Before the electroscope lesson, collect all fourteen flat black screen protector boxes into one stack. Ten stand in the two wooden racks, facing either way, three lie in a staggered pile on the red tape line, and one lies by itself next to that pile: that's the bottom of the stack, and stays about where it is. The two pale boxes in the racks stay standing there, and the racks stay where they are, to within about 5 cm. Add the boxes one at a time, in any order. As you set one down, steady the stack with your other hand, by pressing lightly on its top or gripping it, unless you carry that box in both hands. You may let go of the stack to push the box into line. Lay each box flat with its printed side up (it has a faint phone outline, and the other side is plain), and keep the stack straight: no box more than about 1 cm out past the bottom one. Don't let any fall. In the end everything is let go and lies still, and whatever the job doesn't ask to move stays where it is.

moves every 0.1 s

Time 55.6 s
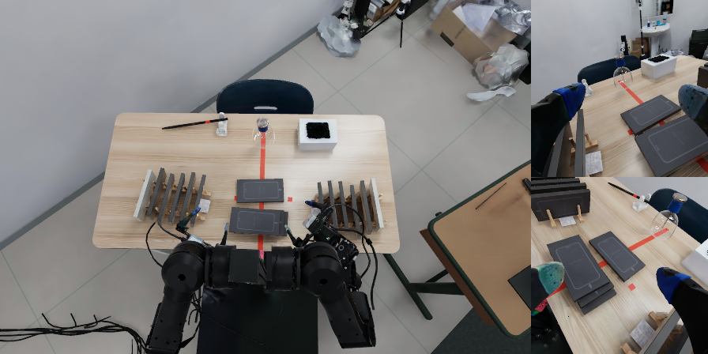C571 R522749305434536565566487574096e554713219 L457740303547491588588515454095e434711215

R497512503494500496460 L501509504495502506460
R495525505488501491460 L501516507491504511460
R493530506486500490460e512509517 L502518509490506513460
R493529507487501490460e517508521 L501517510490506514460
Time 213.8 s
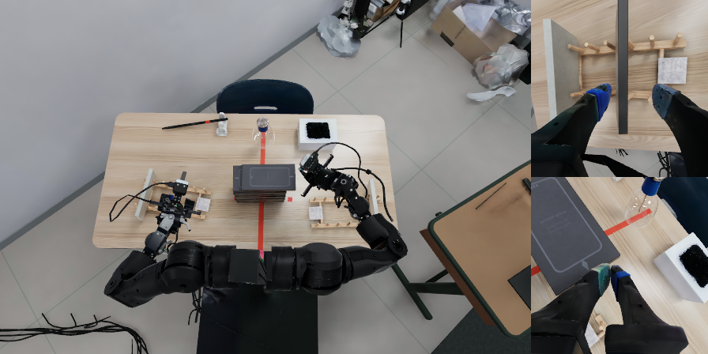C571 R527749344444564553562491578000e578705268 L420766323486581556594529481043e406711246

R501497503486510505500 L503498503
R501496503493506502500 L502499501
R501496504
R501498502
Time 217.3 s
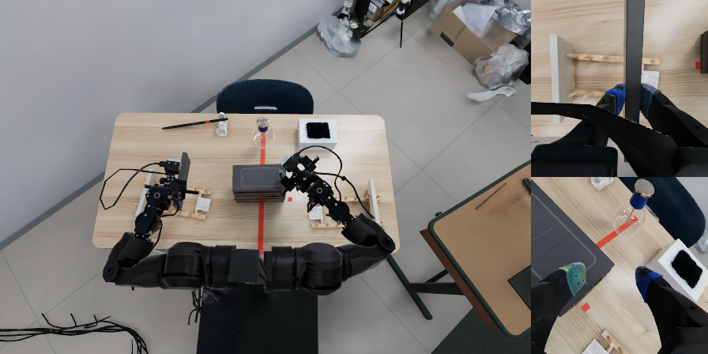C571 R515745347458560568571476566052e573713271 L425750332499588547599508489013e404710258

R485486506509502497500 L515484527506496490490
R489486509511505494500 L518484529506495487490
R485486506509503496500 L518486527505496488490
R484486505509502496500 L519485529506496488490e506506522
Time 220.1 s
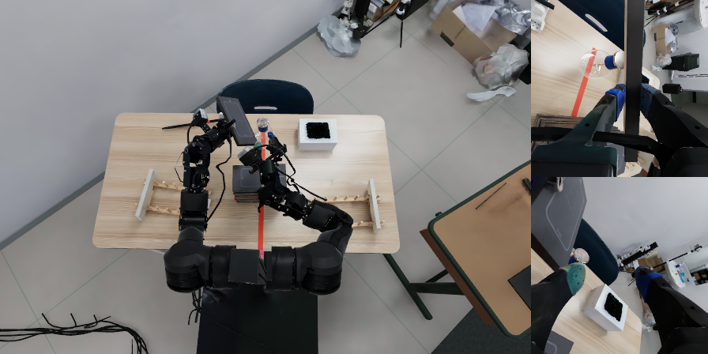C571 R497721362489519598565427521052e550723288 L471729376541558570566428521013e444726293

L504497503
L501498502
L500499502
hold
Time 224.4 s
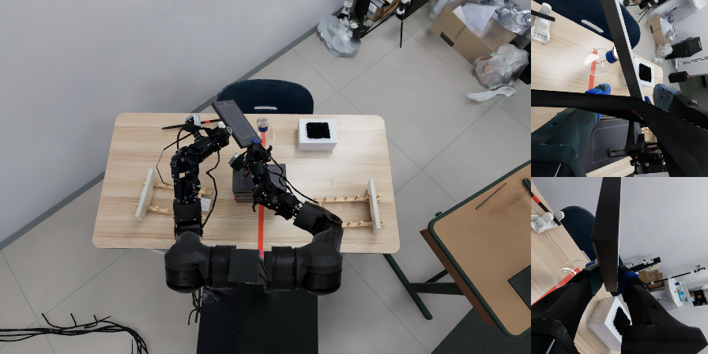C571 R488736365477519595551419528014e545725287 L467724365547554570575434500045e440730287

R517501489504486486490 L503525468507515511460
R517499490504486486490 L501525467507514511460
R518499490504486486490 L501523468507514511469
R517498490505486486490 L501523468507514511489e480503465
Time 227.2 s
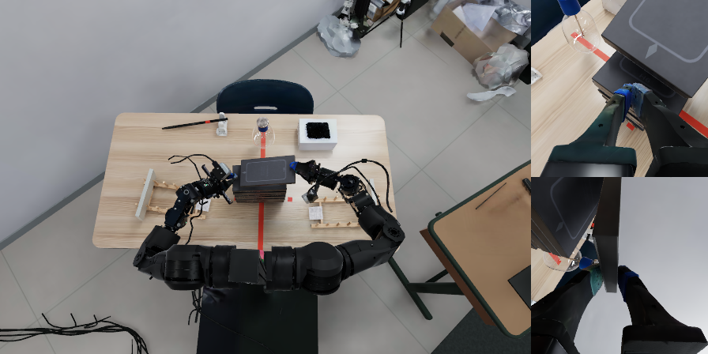C571 R518739343413525542472404499014e577702274 L473756340567554551560501420000e416725265

L496505499
L497505499
L497505499
L497504499
L497503499
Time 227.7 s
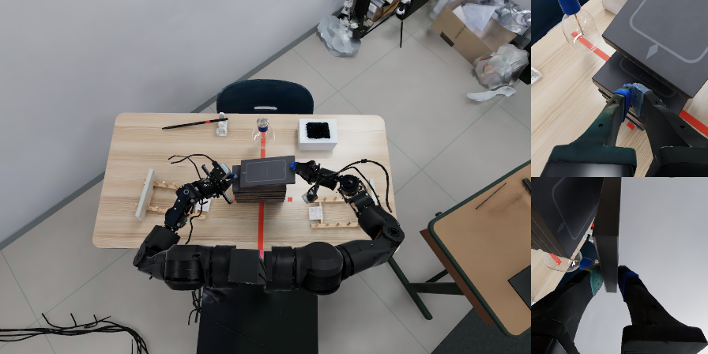C571 R518740343413524542473404499014e577703274 L473757340567555551560501420000e416725265

L497503499
L498503500
L499502499
L499502500
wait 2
R500504501499498500490
R500509501499495499490
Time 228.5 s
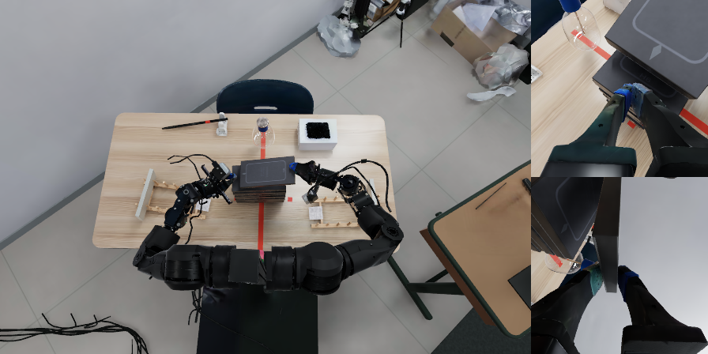C571 R518741343412525540473404500014e577703275 L472757340566555550560501420000e416725265

R500511501500497499490
R501509502
R501507500 Le494494503
R501506500 Le493493504
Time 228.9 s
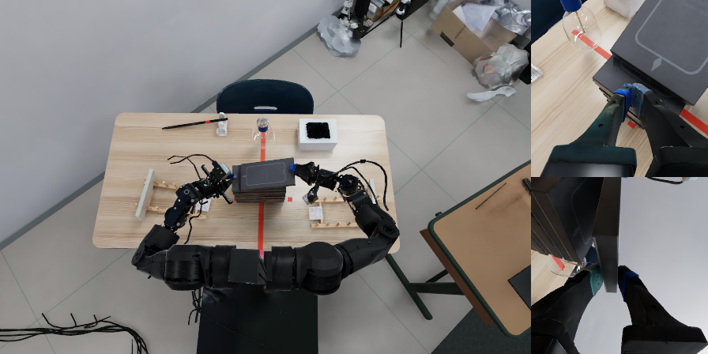C571 R518744343411524539473404499014e575706276 L472757341566556551561501420000e415724266

R501508500499500500517e496509499
R503513500499500499517e494511499
R503517500499500499530
R502516501500500499519
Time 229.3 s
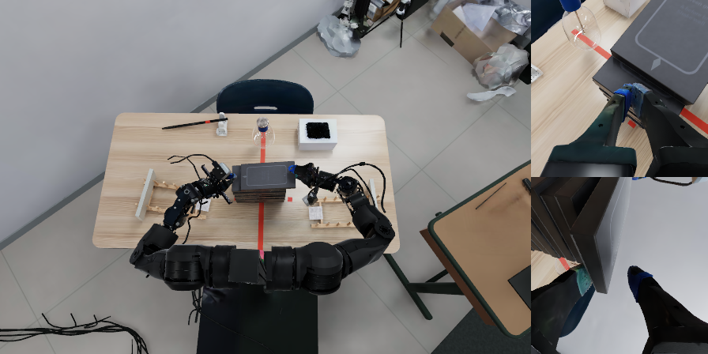C571 R518749343411525538473404499040e573709277 L472757340566556550560501420000e414723266

R501519501500500500513
R501524499500500500505
R514517500 Le495494503
R527507501 Le494494503
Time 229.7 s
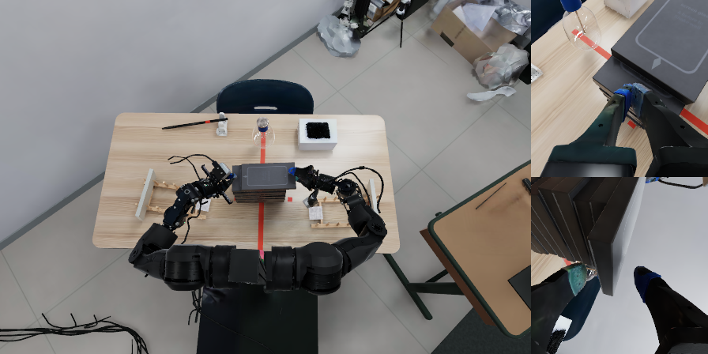C571 R520756342410524537474403499049e570712278 L472757340566556551560501420000e413722267

R532500504 L500486500
R529497505e499503497 L501473501500500498500
R518485505497504500500e507498490 L494465506502501497540
R508476503492508503500 L489462511504501496540
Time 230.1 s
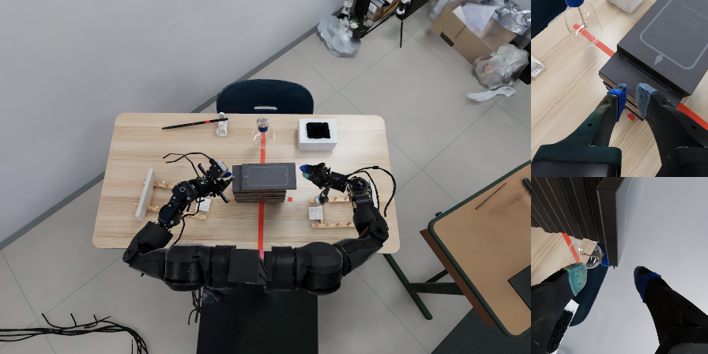C571 R528752344411524540476403503049e571712277 L469753340564560549561499421020e411719268

R500479498490507504500 L488467520504501497540
R504486499490507503500 L493473523504501496540
R502493498490506502500 L497476524504500496540
R503495499494504500500 L503479517503501495537
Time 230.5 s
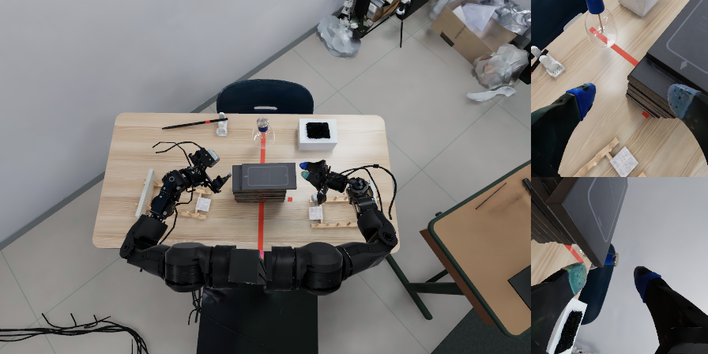C571 R527748343413524544482403517049e575709273 L463747347562560550562501422081e410716271

R503493500491506502460 L508482509503502494520e498494509
R503490501487510504460 L509486504503502495508e497493505
R504492500491507501465 L507488502503502496500
R503494499491506501484 L506487503504501496500
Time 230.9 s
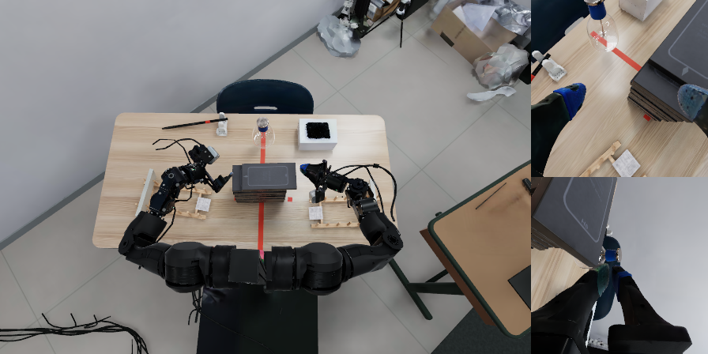C571 R527745344417526549490406532001e577706270 L463746349563560550561501421094e409715273

R503495501487509503500 L508488502503501495500
R503496500491506502500 L508489501503502495500
R503497499491506501500 L506492501502501497500
R504498500486510502500 L504495501e497494502
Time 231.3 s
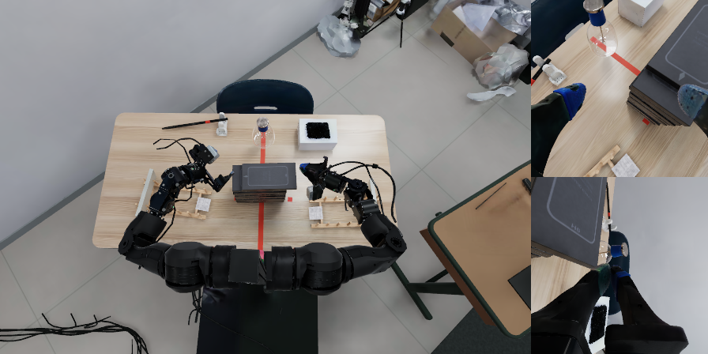C571 R527743345421529554500412547000e578705268 L464744349565557550561500421094e409715273

R503498499485510503500 L503496500e496493502
R502500498485510503500 L500498500
R503501499484510503500 L499498501
R503500499484510503500
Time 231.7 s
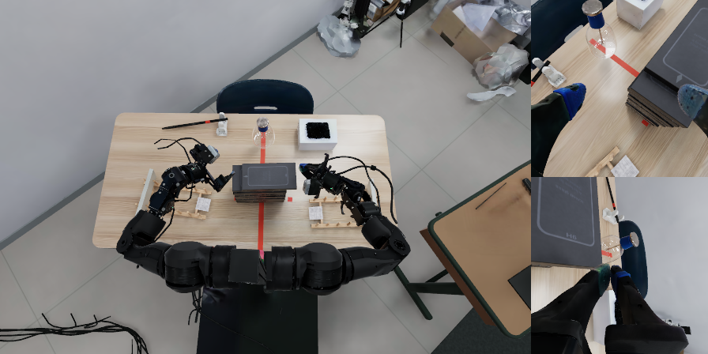C571 R526743345427536558514425564000e579703267 L465744349566556550561500420094e408713274

R503500499484510503500
R503500499484510503500
R503499499485509503500
R503499499485509503500
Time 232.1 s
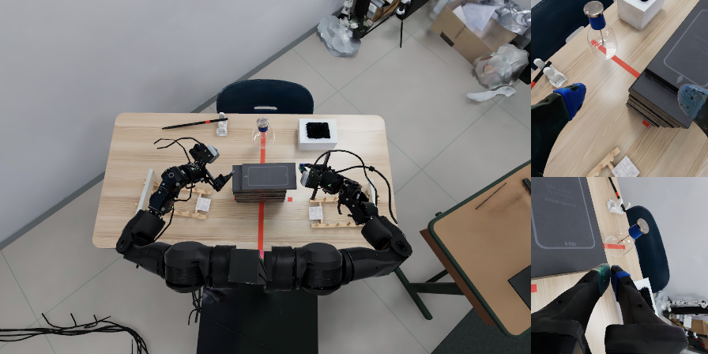C571 R526744345433544560530443576000e580702266 L465743349566556551561500421094e408713274

R503499500485510503500e500501497 Le497494502
R502498500485510503500e500502498 Le497494502
R501499499485509504500
R498499498485508505500
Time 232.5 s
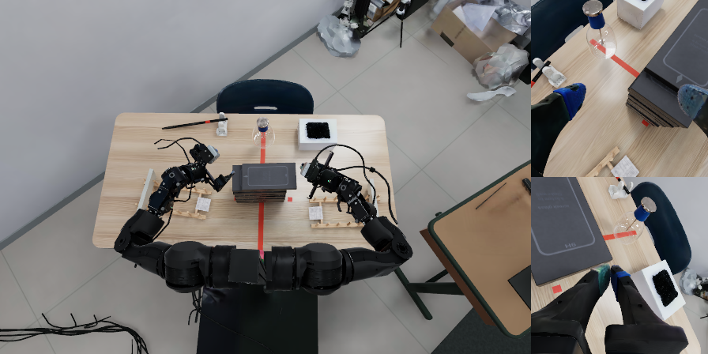C571 R528745345439554558545463581000e580702266 L465744349566556550561500421094e407712274

R497499500486509505500
R497496501487509505500
R498497501486509505500
R499496503486510504500
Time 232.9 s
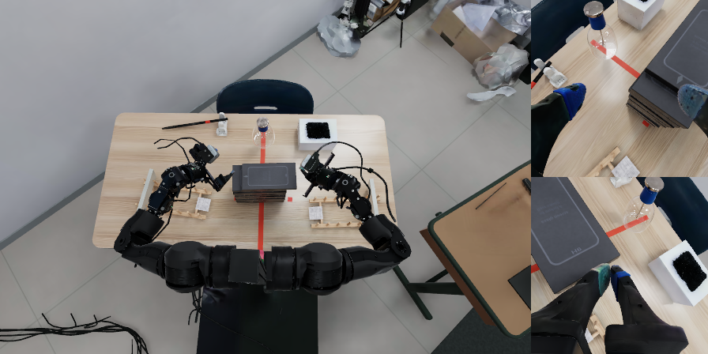C571 R528745344443562554559486579000e579703267 L465743349566556551561501421094e407712274

R500496504487510504500
R500496504487510504500
R501496503493506502500 Le498495502
R501496503 Le498495502
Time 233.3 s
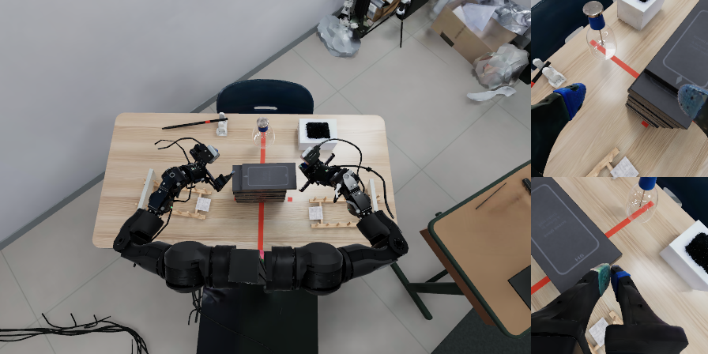C571 R527745345446567550568500573000e578704270 L465744349566556550561500421094e407711274

R501497502
R501497502
R501497502
R501497501
R501498501
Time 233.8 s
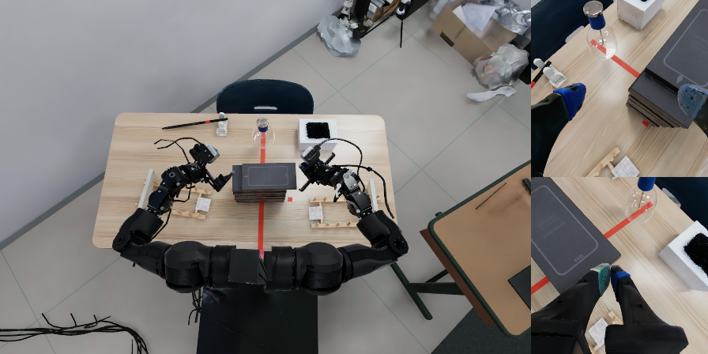C571 R527745345446567551568500573000e578704270 L465743349566556551561501421094e407711275

hold
hold
hold
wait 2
R505508488
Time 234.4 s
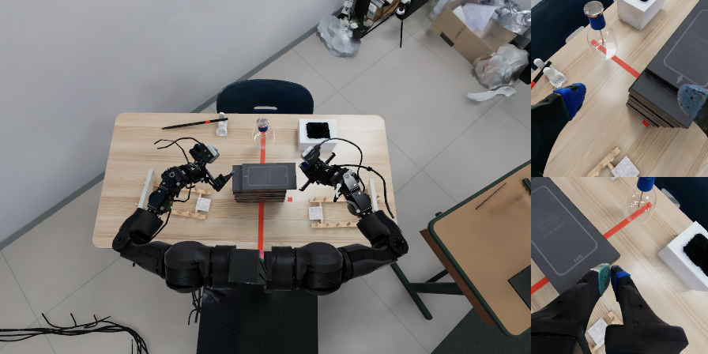C571 R527744345445566552568499573000e578704269 L465743349566556551561500421094e407710275

R509516476
R512521471497500499500
R508525480497500499500
R504530489
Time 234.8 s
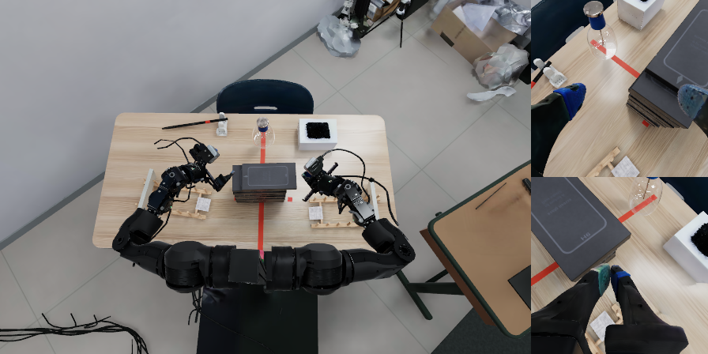C571 R530751338446566552568498574000e580701264 L465743349566556551561500421094e407710275

R492523494
R479510499
R473501501
R475499502
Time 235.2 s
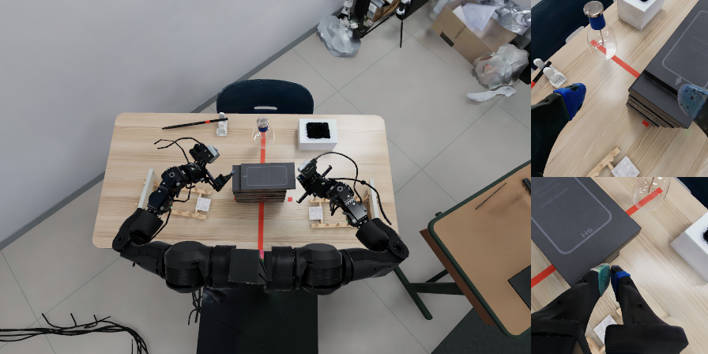C571 R525755338447568551569499573000e578705266 L465743349566556551561500421094e407710275

R480500501
R481501500
R486501499
R489501498
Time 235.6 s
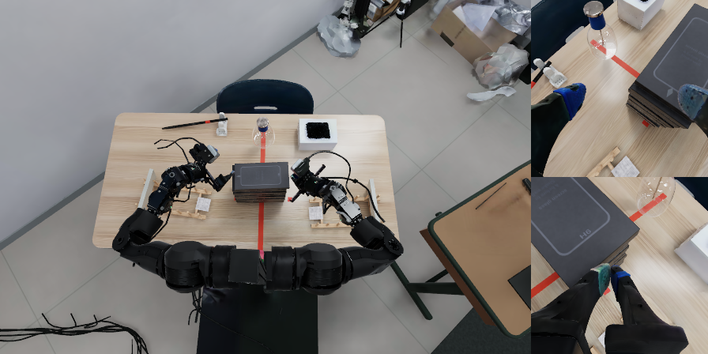C571 R520755339447567551569499573000e577708268 L465743349566556551561500421094e407710275

R496488501501499502540
R501476503501499503540
R502469522506499507540
R505469541510500509540
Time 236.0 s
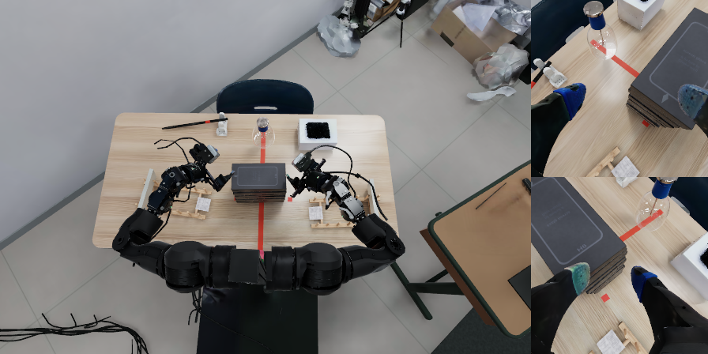C571 R520746344442561553567499574050e577707269 L465743349566556551561500421094e407710275

R504483530506502507540e491511510
R499494510502501504538e494509503
R498502499499499501522
R497504497499499500509
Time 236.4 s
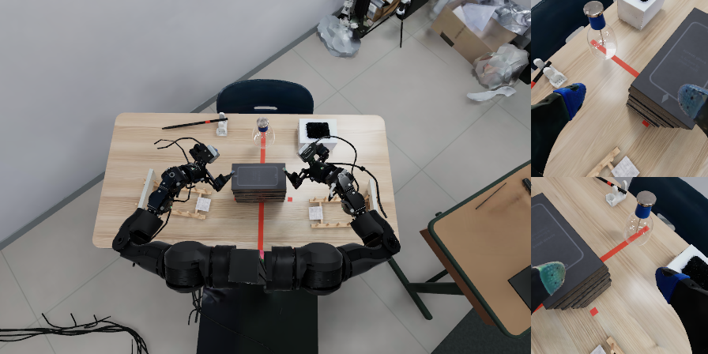C571 R521742350440556557568499573094e575709271 L465743349566556551561500421094e407710275

R497503498
R497502498
R498502499
hold
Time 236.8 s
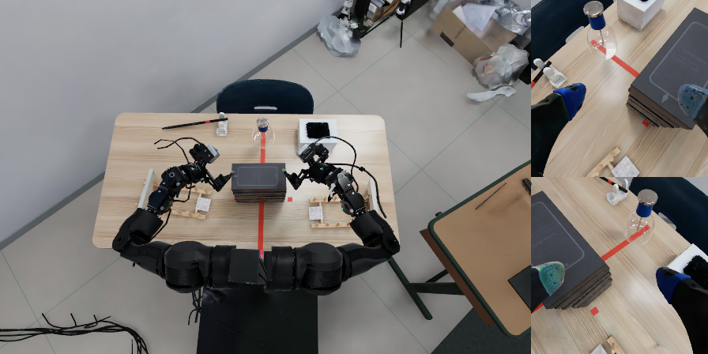C571 R521743350440556557568499573095e575709271 L465743349566556551561500421094e407710275

hold
hold
hold
hold
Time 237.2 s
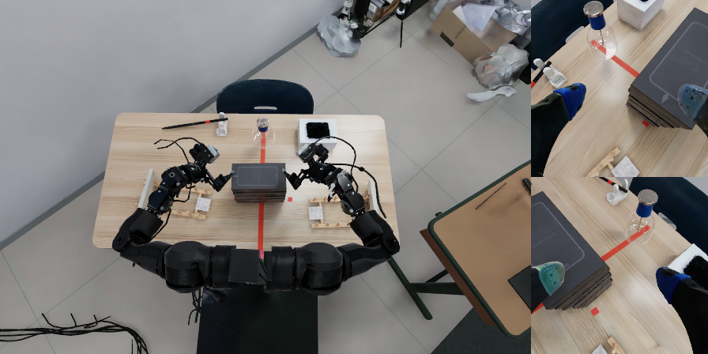C571 R521743350440556557568499573095e575709271 L465743349566556551561500421094e407710275

hold
hold
hold
hold
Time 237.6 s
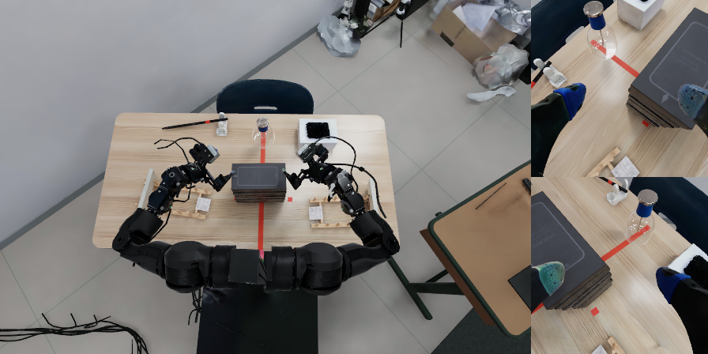C571 R521743350440556557568499573095e575710271 L465743349566556551561500421094e407710275

hold
hold
hold
hold
